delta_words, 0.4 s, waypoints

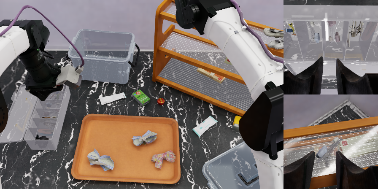R 215 428 646, 64 31 71, 74 0 -67, 31. L -304 641 545, 14 99 2, -2 2 -100, 18. Camera 734, 0 76 65, 100 0 0

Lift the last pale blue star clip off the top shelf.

R left 1 down 5 away 2 tipnear 1 tipright 1 close 3 L up 24 near 4 tipnear 2 close 1
